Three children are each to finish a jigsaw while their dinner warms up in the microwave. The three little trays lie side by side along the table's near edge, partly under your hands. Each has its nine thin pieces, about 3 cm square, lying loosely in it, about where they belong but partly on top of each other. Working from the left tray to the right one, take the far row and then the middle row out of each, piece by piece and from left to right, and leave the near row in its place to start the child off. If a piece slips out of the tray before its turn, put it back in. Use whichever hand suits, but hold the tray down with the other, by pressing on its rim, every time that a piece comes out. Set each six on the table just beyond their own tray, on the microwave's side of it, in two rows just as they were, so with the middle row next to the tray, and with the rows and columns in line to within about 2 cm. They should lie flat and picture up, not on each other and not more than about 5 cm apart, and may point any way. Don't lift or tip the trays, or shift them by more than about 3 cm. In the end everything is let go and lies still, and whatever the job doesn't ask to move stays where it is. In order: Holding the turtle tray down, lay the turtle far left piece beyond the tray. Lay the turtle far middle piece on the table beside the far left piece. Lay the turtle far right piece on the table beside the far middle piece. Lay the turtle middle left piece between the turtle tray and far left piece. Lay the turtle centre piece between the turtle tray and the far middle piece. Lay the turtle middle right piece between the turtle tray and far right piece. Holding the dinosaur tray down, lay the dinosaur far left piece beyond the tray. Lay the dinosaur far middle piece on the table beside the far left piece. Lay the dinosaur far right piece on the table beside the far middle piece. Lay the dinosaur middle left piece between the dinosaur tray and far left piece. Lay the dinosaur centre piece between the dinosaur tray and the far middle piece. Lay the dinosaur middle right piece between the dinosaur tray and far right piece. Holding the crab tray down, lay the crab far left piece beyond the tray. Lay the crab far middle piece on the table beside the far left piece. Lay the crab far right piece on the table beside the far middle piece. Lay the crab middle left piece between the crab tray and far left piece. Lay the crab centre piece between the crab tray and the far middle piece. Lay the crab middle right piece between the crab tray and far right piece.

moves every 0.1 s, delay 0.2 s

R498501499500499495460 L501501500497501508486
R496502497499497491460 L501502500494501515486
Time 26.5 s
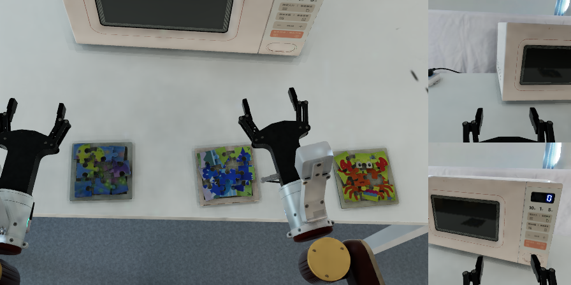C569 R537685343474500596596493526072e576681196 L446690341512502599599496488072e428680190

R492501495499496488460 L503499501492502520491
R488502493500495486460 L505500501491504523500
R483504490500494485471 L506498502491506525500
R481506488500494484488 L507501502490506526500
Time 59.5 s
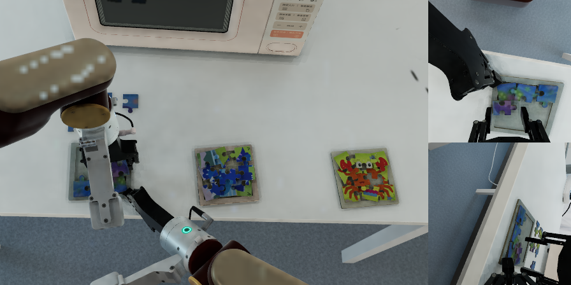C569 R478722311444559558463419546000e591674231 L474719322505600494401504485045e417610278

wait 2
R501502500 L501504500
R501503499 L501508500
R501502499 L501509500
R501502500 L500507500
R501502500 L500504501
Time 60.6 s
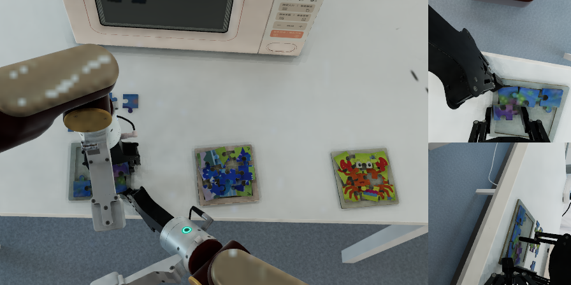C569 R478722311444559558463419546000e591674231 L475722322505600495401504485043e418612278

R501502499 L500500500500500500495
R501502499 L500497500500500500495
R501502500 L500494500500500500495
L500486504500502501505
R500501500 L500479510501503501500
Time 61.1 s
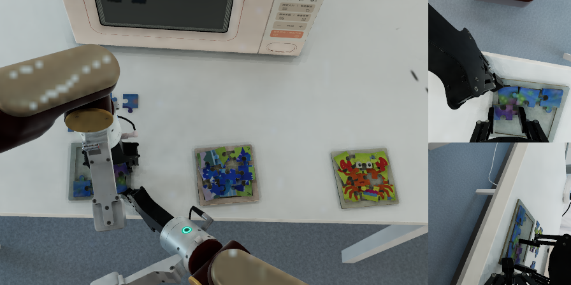C569 R478722311443559558463419546000e591674231 L475722322505600494401504485037e418612278

L501485510
L500493505
L500498501
L500498501
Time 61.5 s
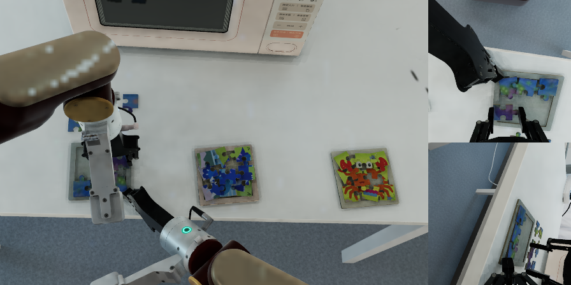C569 R478722311444559558463419546000e591674231 L475717324504600495401504487037e418610278

L500498501
L500498501
L500498501
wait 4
R501502500 L500500511501502501500
R501503499 L501501522502504502500
R501502499 L503504535502505502500
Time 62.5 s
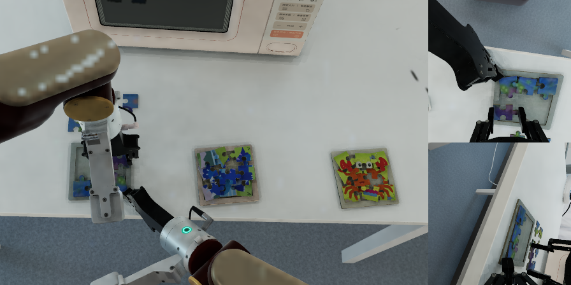C569 R478722311444559558463419546000e591674231 L475716325504600495401503488037e420610279

R501502500 L503507543502505502500
R501502500 L502510540503504502500
R501502499 L501512530502503502500
R501502499 L499512514
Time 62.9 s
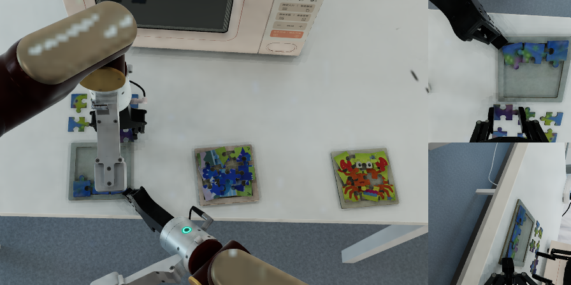C569 R478722311444559558463419546000e591674231 L477717339501600498400501496037e430613282

R501502500 L498511504
L497508500500500500514
R501501500 L500505499500500500507
L500503498
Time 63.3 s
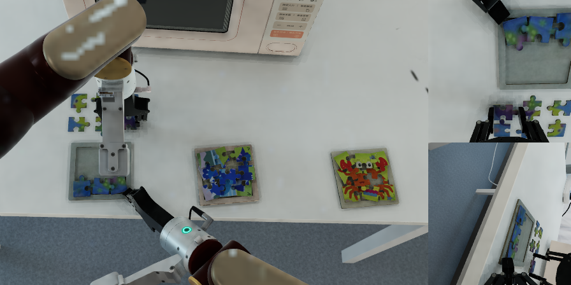C569 R478722311444559558463419546000e591674231 L477721345500600500400500498039e438618283

L499503498
L499502498
L499502499
L499502499
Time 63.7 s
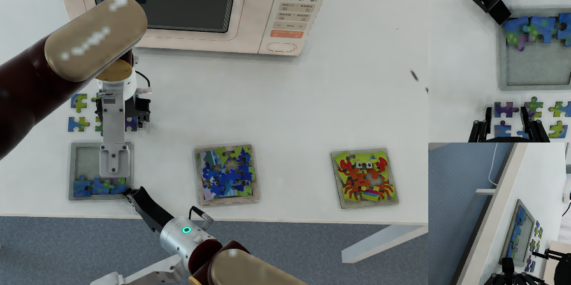C569 R478722311444559558463419546000e591674231 L478722345500600500400500498045e438618283

hold
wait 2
R501496500 L500496500
R500492500 L500491500
R510484504498494493540 L502484496503495494460
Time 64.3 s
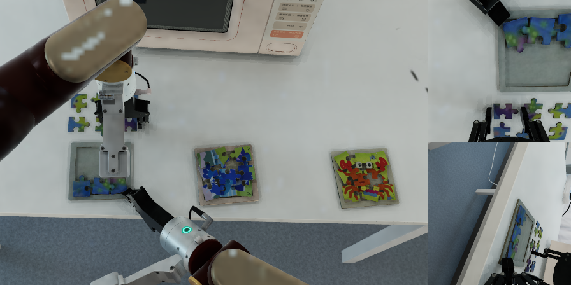C569 R478721311444559558463419546000e591674232 L477722344500600500400500498045e436617282

R519475510497489488540 L504479491505490488460
R537473524497485483540 L507481478507487483469
R548475531497482480531 L516485468509485479489
R555477543498481478518 L525490456509484477500
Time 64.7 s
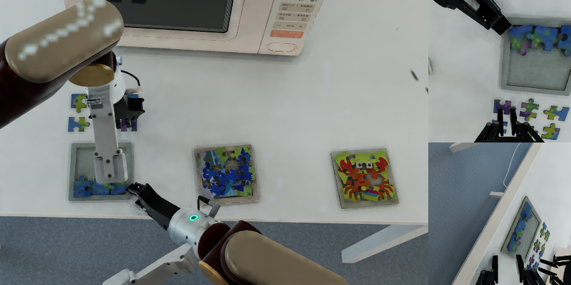C569 R484719309446571545447430547034e595669238 L478717342511599505402512487006e424614279

R553478548498479477508 L533491452509483476500
R546481553497479476500 L544494448509484475500e458526463
R537484553497479476500 L550497448509483475500e471535468
R523486549497480478500e461450552 L554499450507484476500
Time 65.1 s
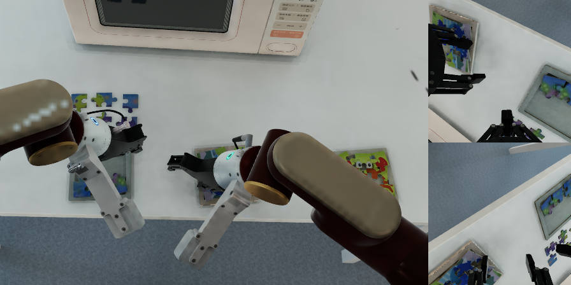C569 R508716319463591520414459531057e598655255 L487712327540588526418547466000e400615267

R516488545496482479500e452448547 L553500455506485478500
R512488537498484481500 L540501468506487481500
R504489527498486485500 L530502474504490484500
R498493513499492492500 L514502487502494492500
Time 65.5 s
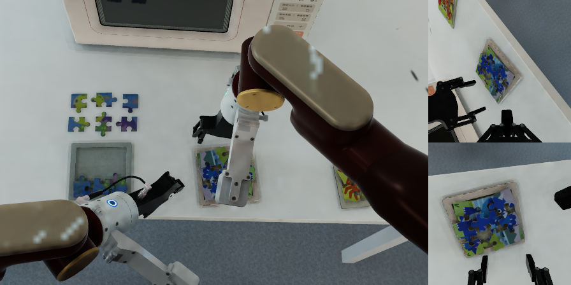C569 R520714334491600503401491506058e584639274 L506711311557566549450575457000e394629259

R496493508502498498500 L506501493
R496495504 L502498501
R495495503 L502498501
R495495502 L502498500
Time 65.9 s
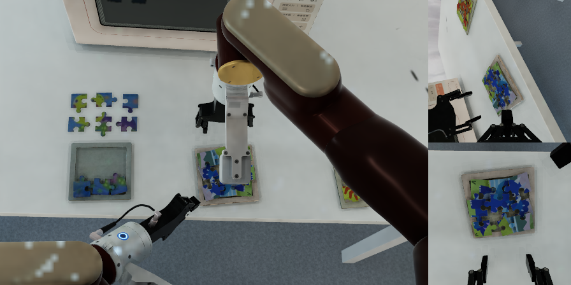C569 R521713338502600500400502496058e573633279 L511712306560559554461580455000e395637257

R495495502
R496496502
R497497502
R498498501
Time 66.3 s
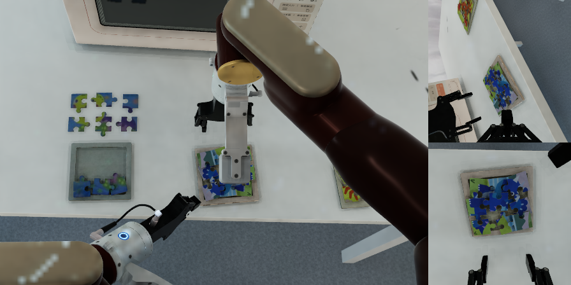C569 R521712339501600501400501496058e573632279 L511712306560559554461580455000e395637257

hold
hold
hold
R496506487499494500488 L504508502
R492513474499488499488 L508516504
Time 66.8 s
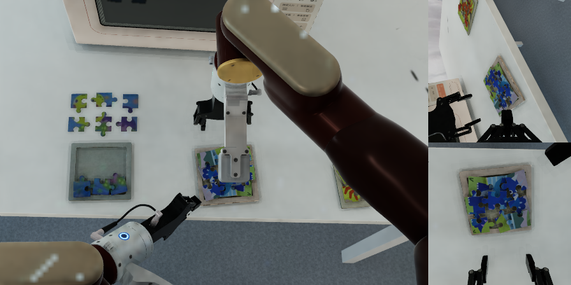C569 R520712339501600501400501496058e573632279 L511711306560559554461581455000e396637258

R490518466498486499492 L509521505
R490518464498485499500e508495501 L509521505
R495511479499491499500e505486504 L505517503
R504503495500497498500 L500513501
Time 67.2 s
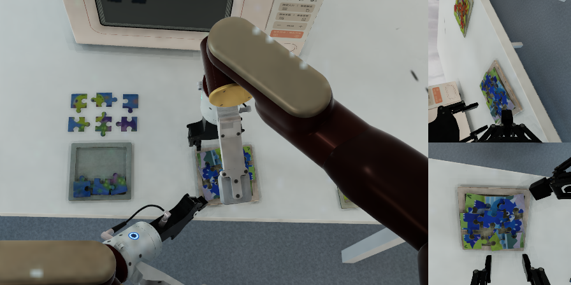C569 R516716329500600500402500480046e575634278 L515717307560559554461581456000e399640259

R504499502 L499509500
R502501500 L499508500
Re498483505 L499505500
Re498479506 L499504500
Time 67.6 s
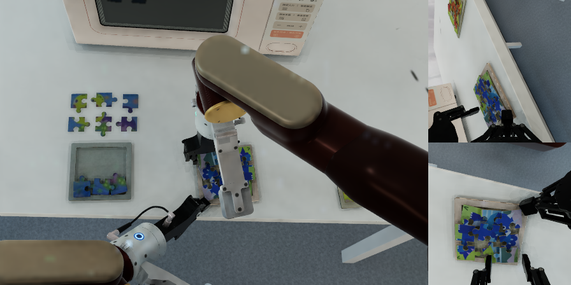C569 R515718326501600500403501475046e576631279 L516721308560559555461581456000e401643260

R506498504 L499504499
L498503499
R499502498 L498503499
L498503499
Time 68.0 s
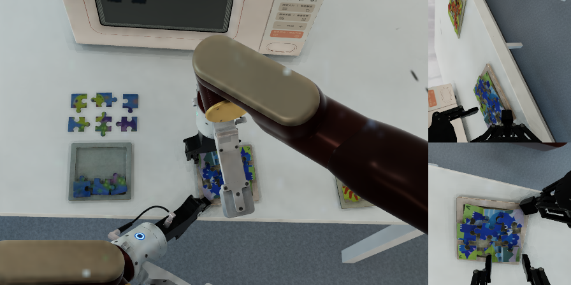C569 R516718327502600500403502475046e576627280 L516721308560558555461581456000e402643260

L498503499
L498503499
L498503499
L498503499
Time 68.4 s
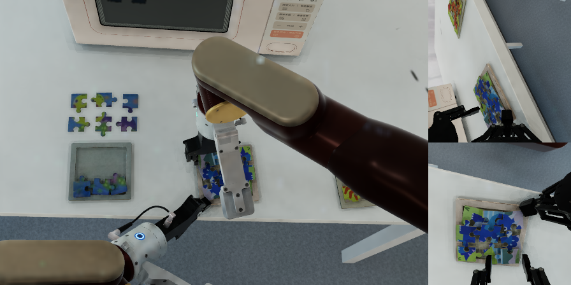C569 R516718326502600499403502475046e576626280 L516721308560558555461581456000e402643260

L498503499
L498503499
L498503499
L498503499
L498503499
R500503500 L499502499
R500507500 L499502499
R501509500 L499502499
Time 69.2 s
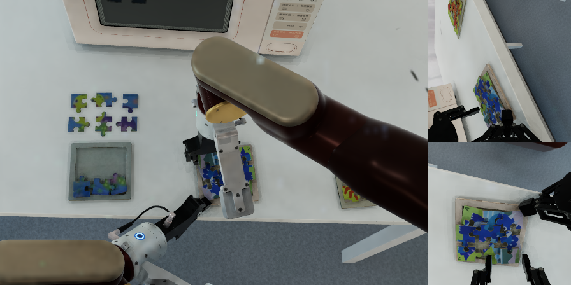C569 R516718326501600499403501475046e576626280 L516721308560558555461581456000e402643260

R502509499e493491503 L499502499
R502505500e494487504 L499502499
R504501502 L499502499
R504502502500500498486 L499502499
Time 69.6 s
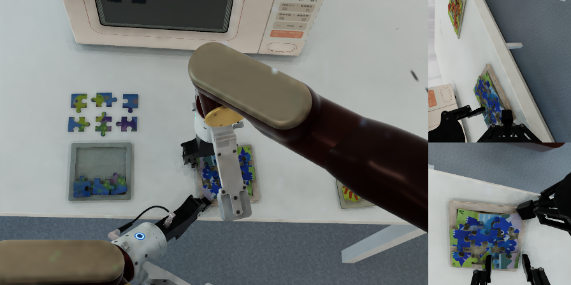C569 R515721326500600499403500475046e575625281 L516721308560558555461581456000e402643260

R503502501500501498486 L499502499
R501501500500501499491 L499502499
R501501499500500500494 L499502499
R501497499500500500494e499490502 L499502499
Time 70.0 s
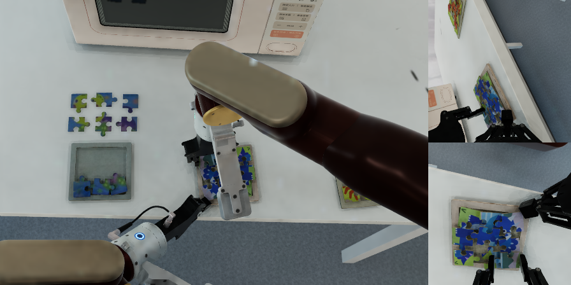C569 R515721326502600499403502476038e574623281 L516721308560558555461581456000e402643260

R501494500500500500494e498487502 L499502499
R501487506503502500504 L499501500
R498481510504504502500 L500500500
R499486507503503501500
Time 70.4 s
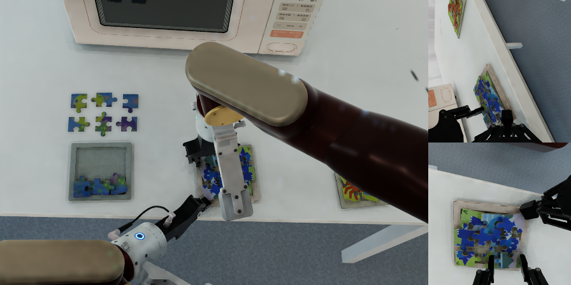C569 R516720326502600500403502476038e574620281 L516721308560558555461581456000e402643260

R499493504
R499498500
hold
hold
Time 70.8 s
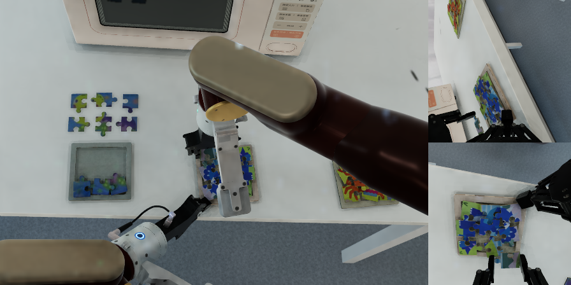C569 R516716328501600503402501479038e576618282 L516721308560559554461581456000e402643260

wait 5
R497501513502502502500 L499502499
R494501527505505503500 L499502499
R491504544507507503500 L499502499
R488507554507508504500 L499502499
R490511546506508504500 L499502499
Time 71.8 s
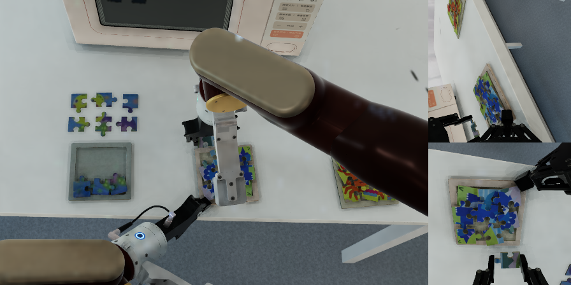C569 R514716336499600508401500484038e573619282 L516721308560559554461581456000e402643260

R493515536505507503500 L499502499
R497514517503504502500 L499502499
R501512503 L499502499
R502508499500500500514 L499501500
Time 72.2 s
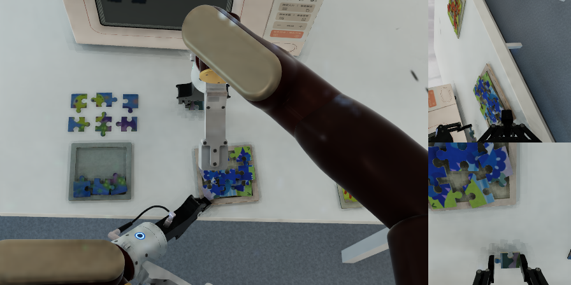C569 R511719354495598518400496493038e561623282 L516721308560559554461581456000e402643260

R501505499499500499506 L500500500
R500502500
hold
R501502499
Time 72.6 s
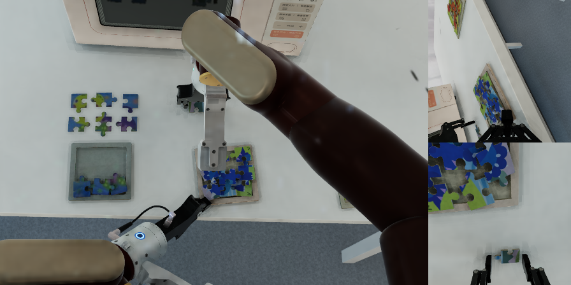C569 R511722354495598518400496494045e560625282 L516721308560559554461581456000e402643260

R501502499
hold
hold
hold
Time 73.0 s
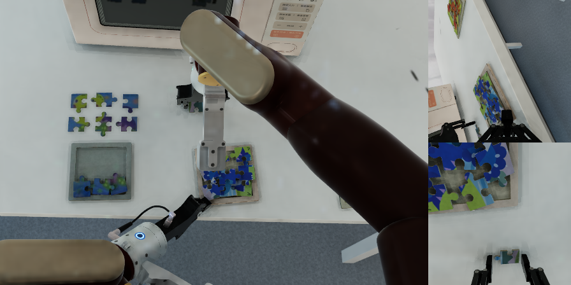C569 R511722354495598517400496494044e559625281 L516721308560559554461581456000e402643260

hold
R499494500
R499489500
R505486489499495499492
R510486478498490498492
R517491462496486497494
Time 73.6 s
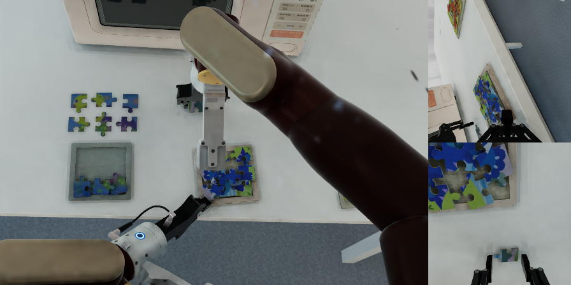C569 R511720353496599517400497493043e561624282 L516721308560559554461581456000e402643260

R520495451495484496500
R519502457495486495500
R514506467496488496500
R507504484498493498500
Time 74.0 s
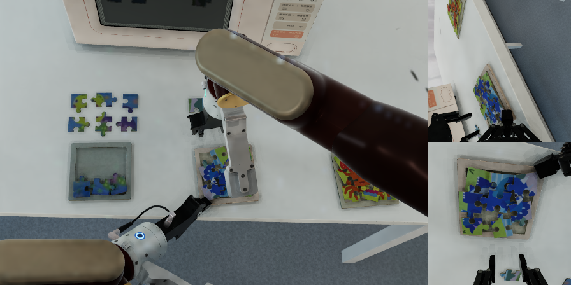C569 R517718337498600510403500474036e575619282 L516721308560559554461581456000e402643260

R502501495
hold
hold
R500503501 L499502499
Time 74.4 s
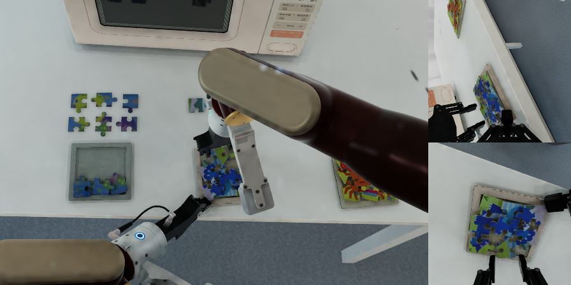C569 R520719331500600506406502466036e578618281 L516721308560559554461581456000e402643260

R500507501 L499502499
R500508500 L499502499
R500507499 L499502499
R500504500 L499502499
R500502500 L499502499
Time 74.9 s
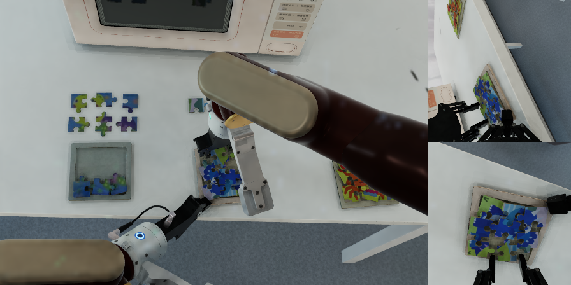C569 R520721331500600507406502466036e578619281 L516721308560559554461581456000e402643260

R500502500499500500486 L499502499
R500502500499500500486e495496501 L499502499
R499502499500500500491e496494501 L499502499
R500501499500500500494 L499502499
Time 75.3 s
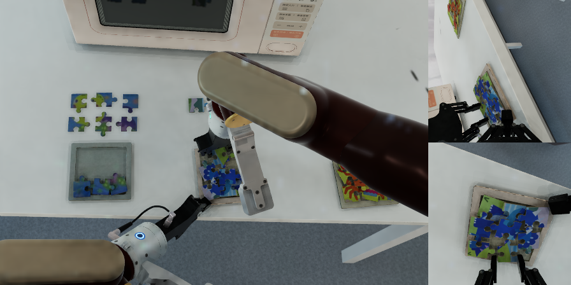C569 R520722331500600506406502466030e578619281 L516721308560559554461581456000e402643260

R500497499500500500494 L499502499
R500494499499500500494 L499502499
R500487504501503500504 L499501500
R501481510503507501500 L500500500
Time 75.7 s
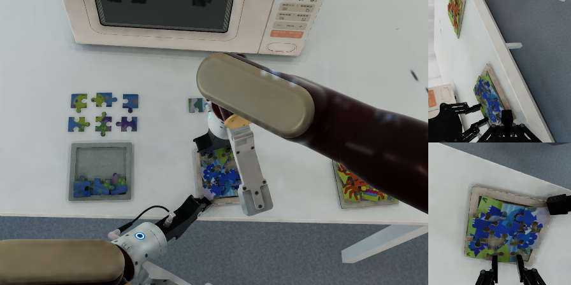C569 R520721330499600506406501466028e577618281 L516721308560558555461581456000e402643260

R500486508502504501500
R500494504
R500498501
R500498501
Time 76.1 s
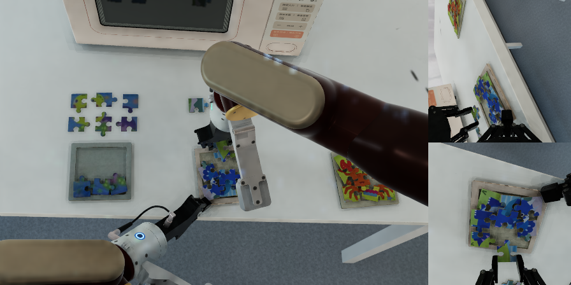C569 R520717332499600508404501471028e579615281 L516721308560558555461581456000e402643260

R500498501
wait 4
R500500513502504501500 L499501500
R500501526504508503500 L499502499
R501504542504511504500 L499502499
R502506552504513503500 L499502499
